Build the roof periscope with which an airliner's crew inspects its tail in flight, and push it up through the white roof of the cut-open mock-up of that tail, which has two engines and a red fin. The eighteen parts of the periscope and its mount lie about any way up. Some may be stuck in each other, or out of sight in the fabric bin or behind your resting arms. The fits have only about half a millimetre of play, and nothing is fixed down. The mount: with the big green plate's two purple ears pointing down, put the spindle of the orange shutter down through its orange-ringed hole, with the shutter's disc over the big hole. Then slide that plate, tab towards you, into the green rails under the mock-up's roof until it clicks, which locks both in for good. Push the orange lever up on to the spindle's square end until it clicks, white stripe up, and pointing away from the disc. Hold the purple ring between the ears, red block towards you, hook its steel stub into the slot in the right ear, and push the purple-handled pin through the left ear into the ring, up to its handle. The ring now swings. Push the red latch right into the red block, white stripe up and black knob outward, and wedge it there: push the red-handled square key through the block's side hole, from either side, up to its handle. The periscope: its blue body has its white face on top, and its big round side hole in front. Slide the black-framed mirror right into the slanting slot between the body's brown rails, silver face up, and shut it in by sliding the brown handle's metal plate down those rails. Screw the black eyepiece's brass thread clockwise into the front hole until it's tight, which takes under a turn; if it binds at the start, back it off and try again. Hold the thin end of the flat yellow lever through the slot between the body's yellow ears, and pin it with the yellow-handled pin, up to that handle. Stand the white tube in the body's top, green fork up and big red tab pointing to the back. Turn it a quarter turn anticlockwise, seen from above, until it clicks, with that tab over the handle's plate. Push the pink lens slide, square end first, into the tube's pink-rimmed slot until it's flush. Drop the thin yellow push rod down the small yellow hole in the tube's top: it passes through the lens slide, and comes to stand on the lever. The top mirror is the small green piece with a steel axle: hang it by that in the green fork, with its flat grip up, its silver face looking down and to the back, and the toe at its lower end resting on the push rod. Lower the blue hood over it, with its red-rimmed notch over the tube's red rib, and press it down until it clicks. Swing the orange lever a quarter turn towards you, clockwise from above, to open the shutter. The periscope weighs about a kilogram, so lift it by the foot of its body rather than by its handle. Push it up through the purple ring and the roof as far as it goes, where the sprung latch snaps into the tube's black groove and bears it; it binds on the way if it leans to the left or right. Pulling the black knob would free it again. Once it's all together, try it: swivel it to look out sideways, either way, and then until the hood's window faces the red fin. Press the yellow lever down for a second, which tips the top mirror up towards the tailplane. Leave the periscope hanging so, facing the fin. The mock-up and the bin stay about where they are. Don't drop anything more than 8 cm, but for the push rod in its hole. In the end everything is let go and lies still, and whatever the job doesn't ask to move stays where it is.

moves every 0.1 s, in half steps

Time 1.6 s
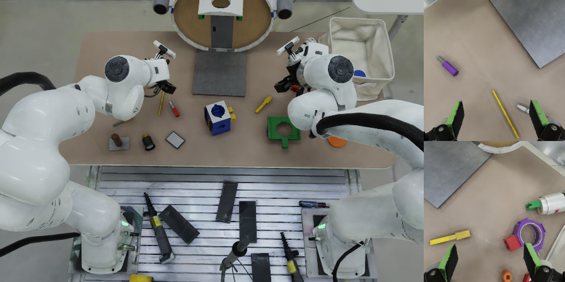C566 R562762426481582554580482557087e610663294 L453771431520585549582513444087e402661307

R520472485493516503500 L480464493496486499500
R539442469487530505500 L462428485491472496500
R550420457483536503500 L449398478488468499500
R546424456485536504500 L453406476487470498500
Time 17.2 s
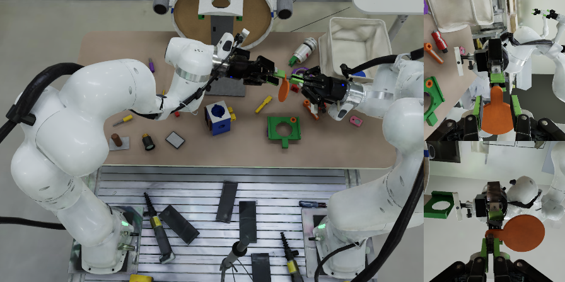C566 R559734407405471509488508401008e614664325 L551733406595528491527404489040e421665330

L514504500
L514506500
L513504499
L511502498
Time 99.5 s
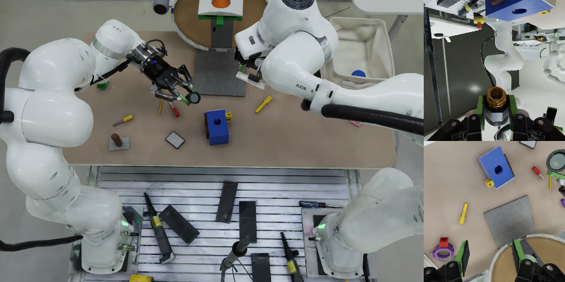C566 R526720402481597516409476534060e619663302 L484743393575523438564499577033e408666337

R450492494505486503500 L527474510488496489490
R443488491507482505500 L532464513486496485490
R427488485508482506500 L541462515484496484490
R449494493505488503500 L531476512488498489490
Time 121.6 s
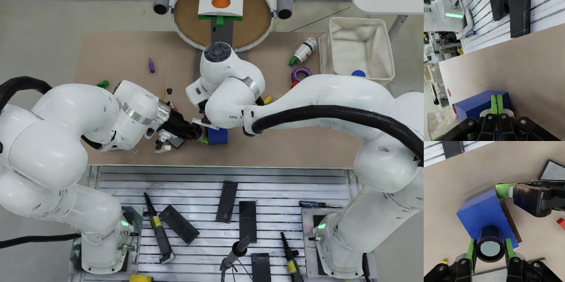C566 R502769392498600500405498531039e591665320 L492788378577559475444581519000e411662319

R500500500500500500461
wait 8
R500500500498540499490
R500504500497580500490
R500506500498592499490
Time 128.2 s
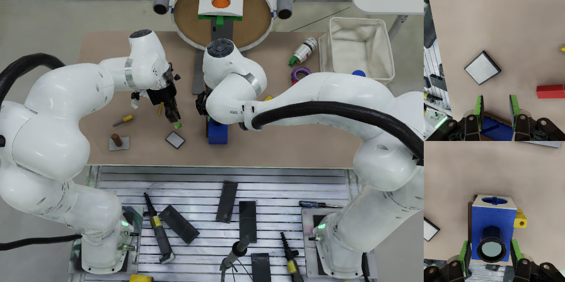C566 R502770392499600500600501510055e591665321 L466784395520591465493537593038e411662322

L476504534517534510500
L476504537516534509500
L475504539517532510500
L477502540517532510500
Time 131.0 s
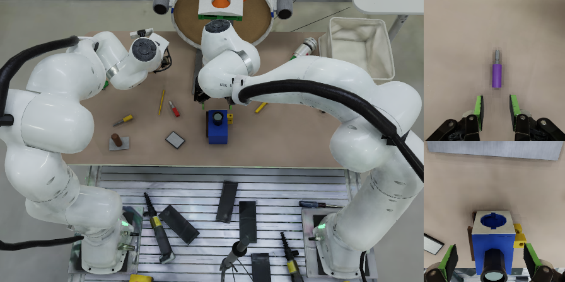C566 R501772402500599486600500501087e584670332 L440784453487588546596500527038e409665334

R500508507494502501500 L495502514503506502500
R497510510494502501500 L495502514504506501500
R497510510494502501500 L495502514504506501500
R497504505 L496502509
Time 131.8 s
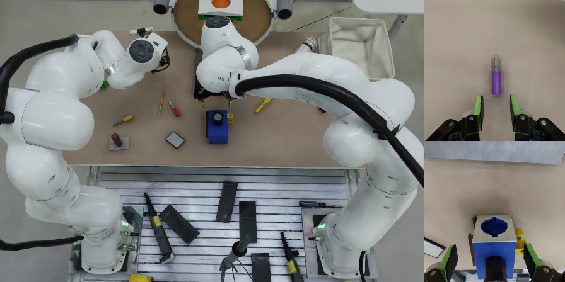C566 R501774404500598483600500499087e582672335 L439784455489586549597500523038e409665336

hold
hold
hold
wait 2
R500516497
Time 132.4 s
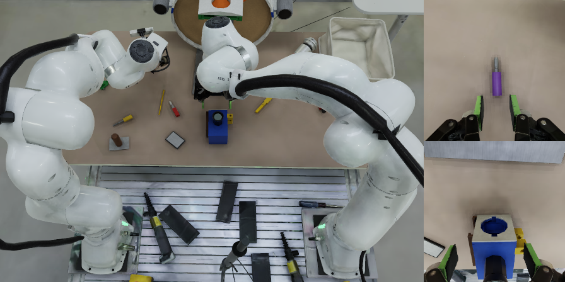C566 R501775404500598482600500499087e582672335 L439784456489586549597500523038e409665336

R500528497
R500534497
R497520500
R498512499
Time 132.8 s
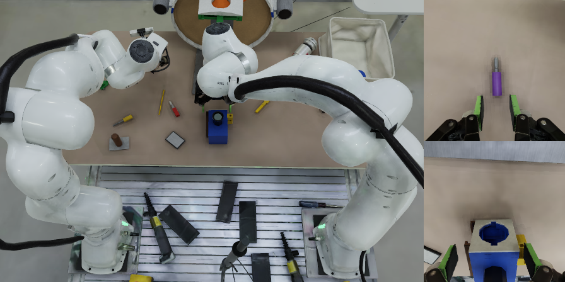C566 R501780403500598482600500499087e581672335 L439784456489586549597500523038e409665336

R498512499
R500518497
R498514499
R498512499
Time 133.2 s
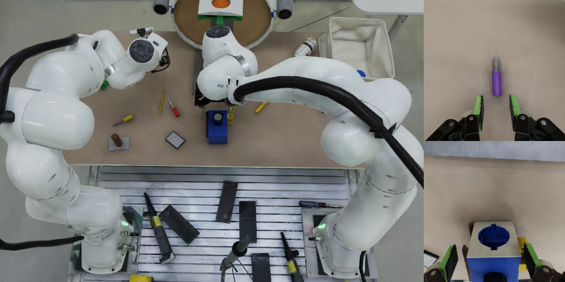C566 R501782403500598483600500499087e581673336 L439784456489586549597500523038e409665336

R498512499
R498516499
R497510500
hold
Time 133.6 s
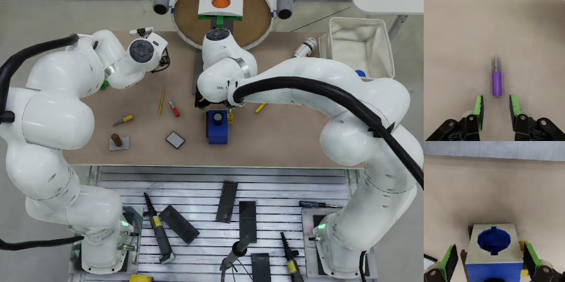C566 R501784402500598483600500499087e581673336 L439784456489586549597500523038e409665336

hold
hold
hold
R499500502500502500460
R500500500500502500460
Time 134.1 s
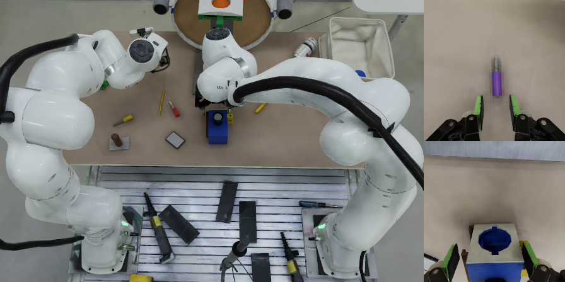C566 R501784403499598483600501499080e581673336 L439784456489586549597500523038e409665336

R500500500500500500460
R500500500500500500460
R500500500500500500460
R500500500500500500460
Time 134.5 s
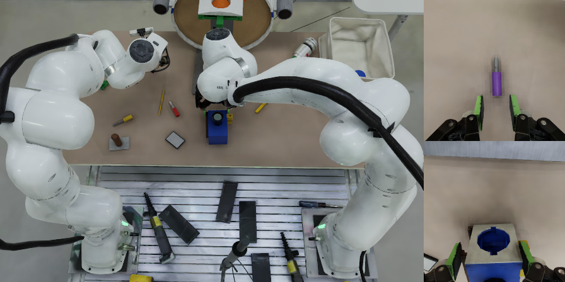C566 R501784403499598483600501499076e581673336 L439784456489586549597500523038e409665336

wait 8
R499486504514500500490
R499472509529498501490
R500462507538498502490
R504466498534498500490
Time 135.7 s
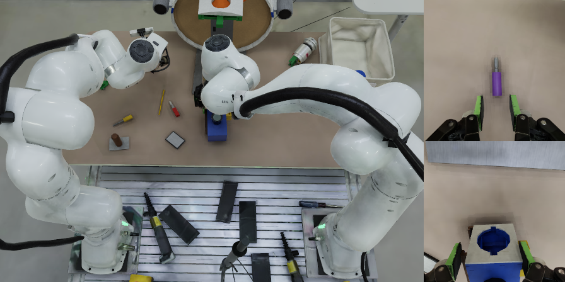C566 R500779404499600501600501501076e585669329 L439784456489586549597500523038e409665336

R505470503534498500490
R503472502534498500490
R506472499533498502490
R507472500535498503490
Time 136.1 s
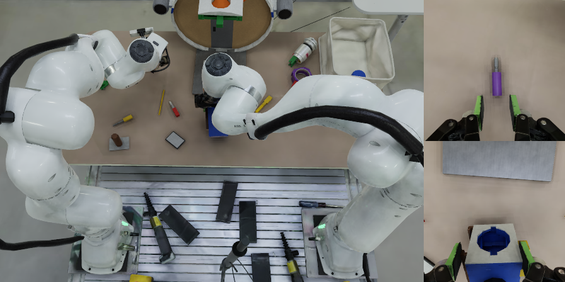C566 R501775404498597524600501503076e590666322 L439784456489586549597500523038e409665336

R503474500535498503490
R502476497535500503490
R503478495535500503490
R505476496535498503490
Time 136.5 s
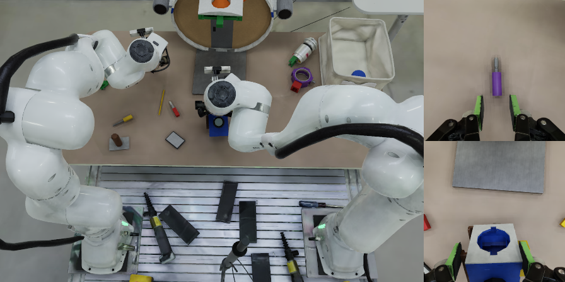C566 R501771403497588547600502504076e594664317 L439784456489586549597500523038e409665336

R506480495535498503490
R503480495535498503490
R502482494537498504490
R505484493535498503490
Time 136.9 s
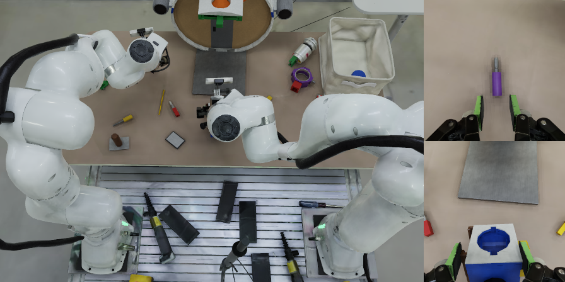C566 R502769402495575566600502506076e597663313 L439784456489586549597500523038e409665336

R506486495535498503490
R506488495535498503490
R506490495537498504490
R507492493537498504490
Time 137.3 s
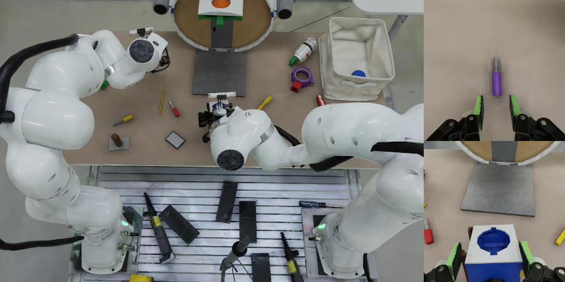C566 R503768400493557582600502508076e597663311 L439784456489586549597500523038e409665336

R506494492537498504490
R505496493535500503490
R502500494535500503490
R503502492535500503490
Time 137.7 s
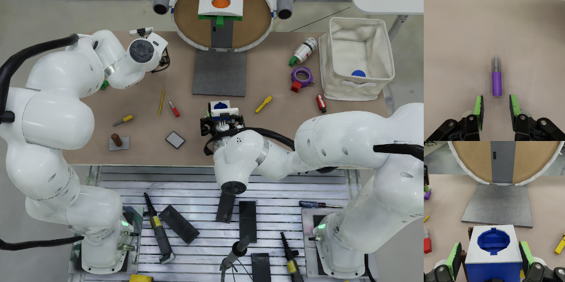C566 R504768399492538592600502508076e594663311 L439784456489586549597500523038e409665336

R505506493532500503490
R505508493529500504490
R503506500520500502490
R502504501510500503490
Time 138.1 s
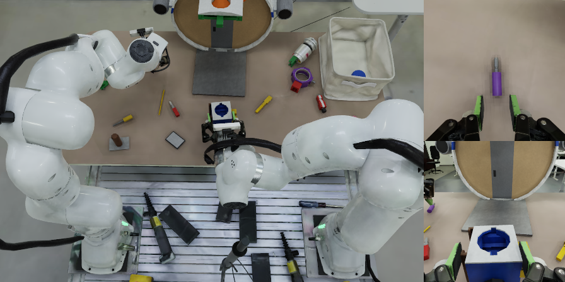C566 R505769397491518598600502509076e587665314 L439784456489586549597500523038e409665336

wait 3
R499500502
R496498502
hold
hold
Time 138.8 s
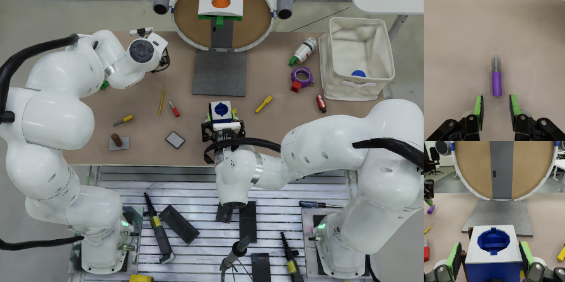C566 R505769398491517598600503508076e587665315 L439784456489586549597500523038e409665336

hold
hold
R498498499501500498514
R498498499503500500511
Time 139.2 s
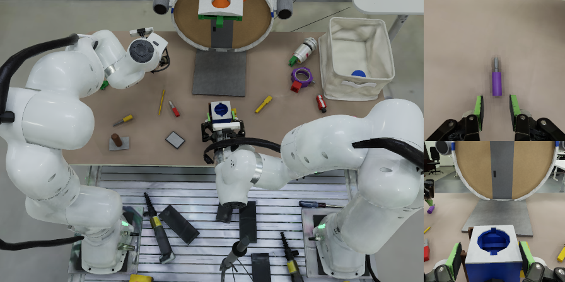C566 R504769398491517598600502509078e586665315 L439784456489586549597500523038e409665336

R500498500502500501511
R501502498500500500506
R503502500
hold
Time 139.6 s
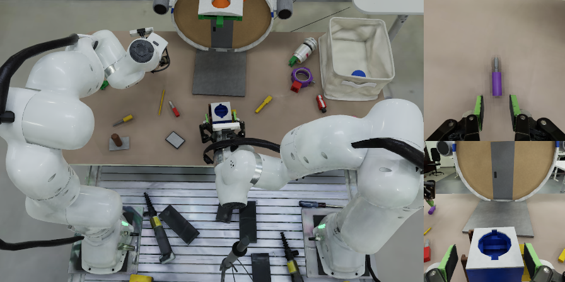C566 R504769398491517598600502509087e587665314 L439784456489586549597500523038e409665336

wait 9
R502482487
R503462472
R504426471
R504410481
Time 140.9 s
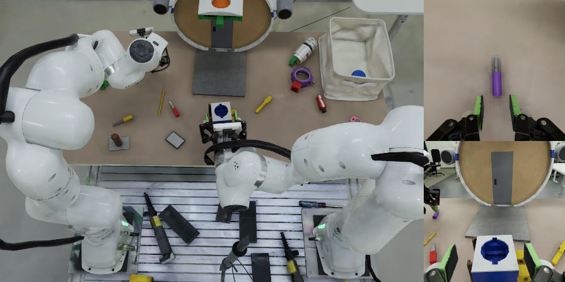C566 R505761394491516598600503509087e593663309 L439784456489586549597500523038e409665336

R530444509494508501465
R556488528492514501465
R562512537490516500469
R552514530492514501478
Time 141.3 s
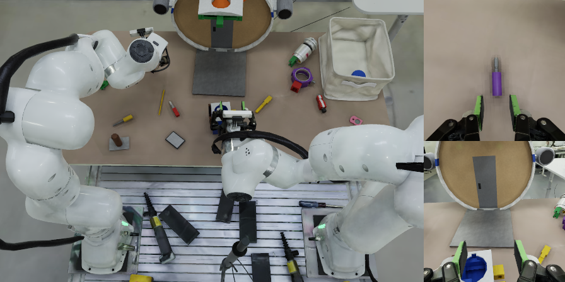C566 R515754399500522598600504499060e601662304 L439784456489586549597500523038e409665336

R552522527492514501488
R560536530492514501500
R538524522493510503500
R535522523494510501500
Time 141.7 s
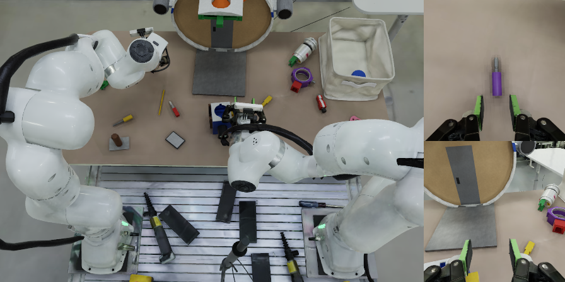C566 R525759404508527596599504491052e603662305 L439784456489586549597500523038e409665336

R544526524494514501500
R560534533492516501500
R535524523493510503500
R537522521493510503500
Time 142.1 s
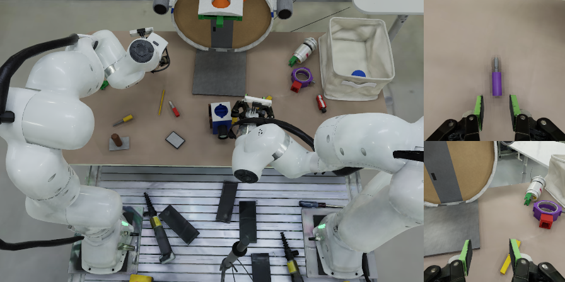C566 R535765409517532593598505480052e602662307 L439784456489586549597500523038e409665336

R546526525494512501500
R559536535492516501500
R535524523494510501500
R534522522494510501500
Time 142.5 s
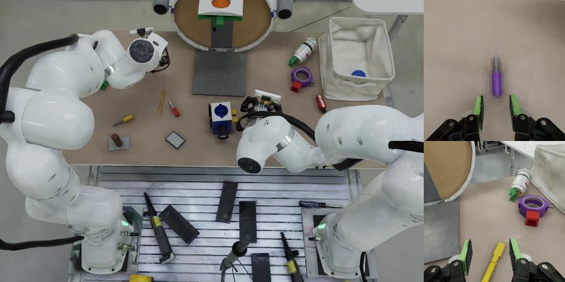C566 R544770414525537590596504472052e601662309 L439784456489586549597500523038e409665336

R543526526493512503500
R561536536492516501500
R536524526494508501500
R533520523494508501500
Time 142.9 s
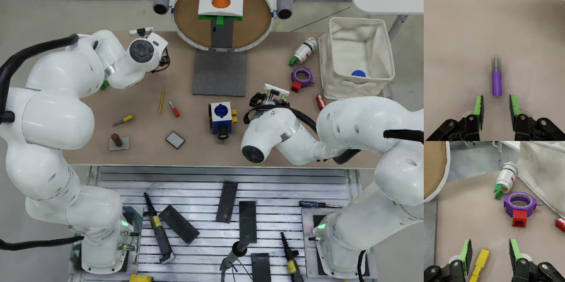C566 R554775419532541585593504463052e600663313 L439784456489586549597500523038e409665336

R545526527493512503500
R559534535492516501500
R536524526494510501500
R526516519496506499500
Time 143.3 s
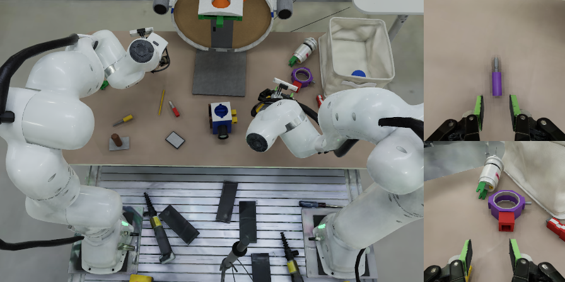C566 R564780424539546580589503455052e599663317 L439784456489586549597500523038e409665336

R527516517496506499500
R529520518494508501500
R518516516496506502500
R515510510497504500500
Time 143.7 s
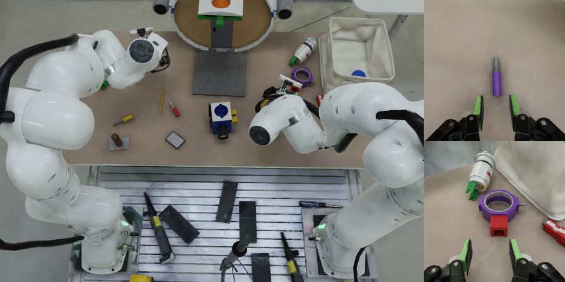C566 R568783427542548577587502451052e598664320 L439784456489586549597500523038e409665336

R516508509498504499500
R513510509
R510510510497504500500
R509508509
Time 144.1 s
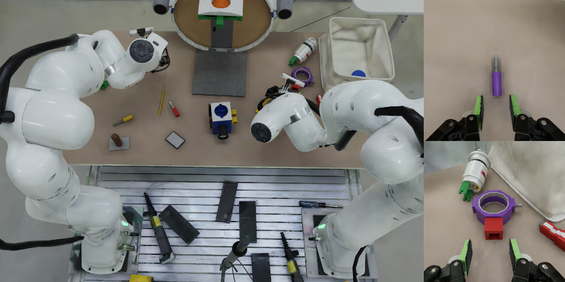C566 R571784428544549575586501449052e598664321 L439784456489586549597500523038e409665336

R510506510497504500500
R508506506
R502506504
R499504502
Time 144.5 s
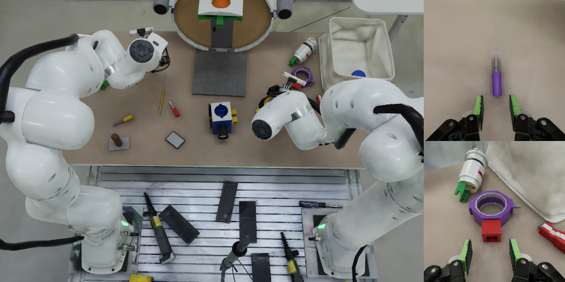C566 R573785429545551573585501447052e598664323 L439784456489586549597500523038e409666337

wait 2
R507510515 L500514507
R513516524 L498524513
R515518528 L497530518
R506510516 L498514513
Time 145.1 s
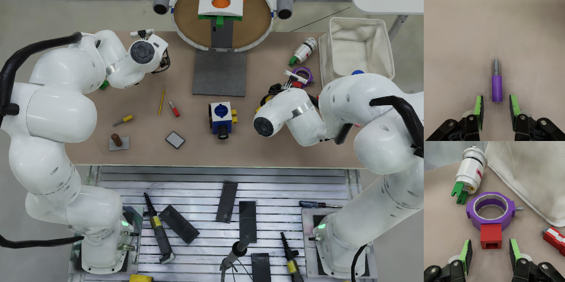C566 R575788433546551573585500447052e597665326 L438789457489587549597500523038e409667341

R504504512 L499508509
R506506512 L500508507
R510510514 L499514509
R505508511 L499510509
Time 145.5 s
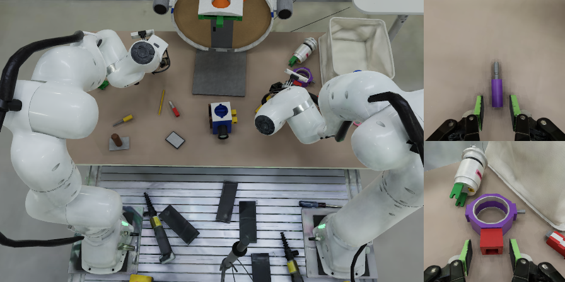C566 R576789435546550573585501447052e596666328 L438791459489587549597500523038e409668343

R503506510 L500508507
R505506511 L500510507
R508508513 L500512507
R504506508 L500506507
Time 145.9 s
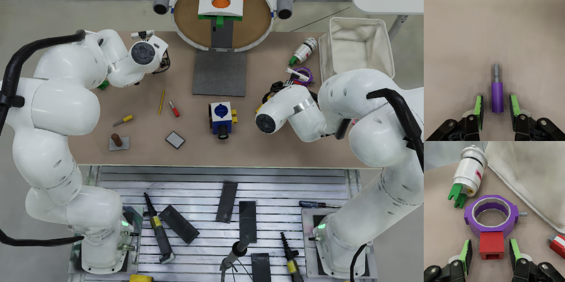C566 R577790437546550573585501447052e595666329 L438793460489587549597500523038e410669345

R500502503
hold
hold
hold
R500500500503500500460 L498498499500498500463
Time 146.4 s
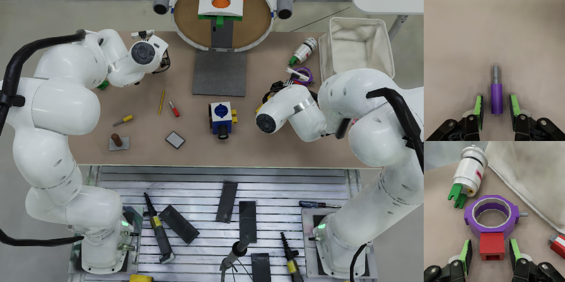C566 R577790437545550574585501447051e595666330 L438793461489586549597500523036e410669346

R500500500503500500460 L498498499500498500463
R500502500500500500460 L501498498499500502467
R500500500500500500460 L501500498500500500477
R500500500500500500468 L500500500500500500485
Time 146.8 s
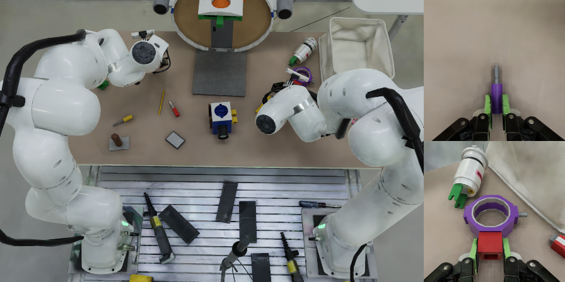C566 R577791437545550574585501447032e595667330 L438793460488586549597500524015e410669345

R502500501500500500468 L500500500500500500485
R502500501500500500468 L500500500500500500485
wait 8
L501472498
L500444497499502502490
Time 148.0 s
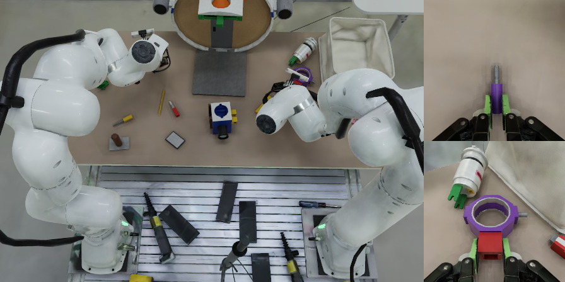C566 R577791437545550574585501447032e595667330 L438790461488586549597500523015e410668344

L504424488497506505490
L509428477493510507490
L513448478493510507490
L512446479493510507490
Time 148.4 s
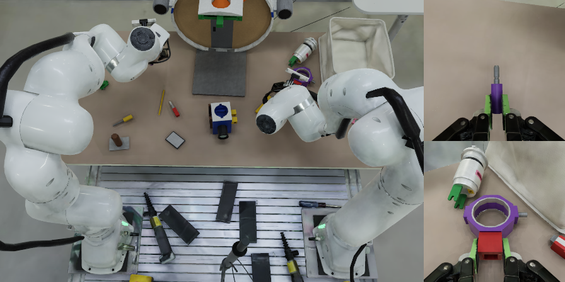C566 R577791437545550574585501447032e595667330 L440776457487588547598505517015e409664332

L513442475491514509490
L518434471489514509490
L511454481494508505490
R496472499 L518444478493516507490
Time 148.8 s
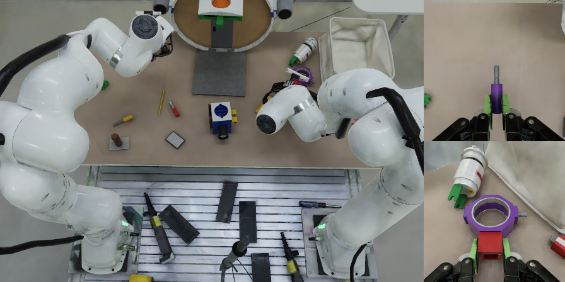C566 R577791437545550574585501447032e595667330 L442765453486589543599511509015e409662324

R493444500 L522422469487526511490
R468420497500494500490 L531394463483532510490
R445422491500488500490 L530398468484534508490
R423430484500486500490 L528430485484536501490
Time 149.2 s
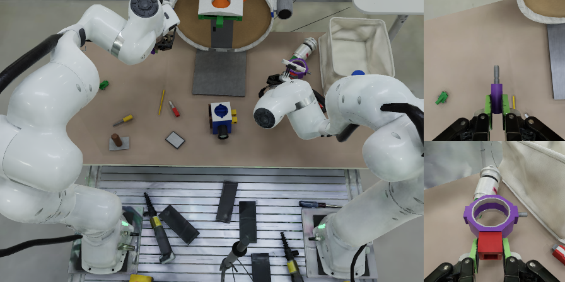C566 R569776437540550577588502453032e600664320 L449746446489592537597518482015e408661315

R416428484500486497490 L527436490486536500490
R429436479500488497490 L523446492490530497490
R449446476500492500490 L519458494491524499490
R461454472500492500490 L515470496492524497490
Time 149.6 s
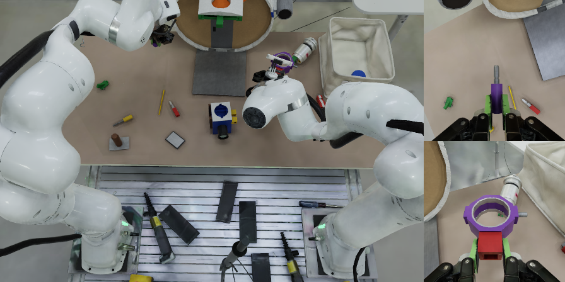C566 R555764434533550580592501461032e602662314 L453735445497595532591516461015e407661315

R471466479 L510478500494516498490
R470466476500496500490 L512478501494516498490
R468460472498494499490 L516478502492520497490
R454444465500492500490 L519470504492524494490
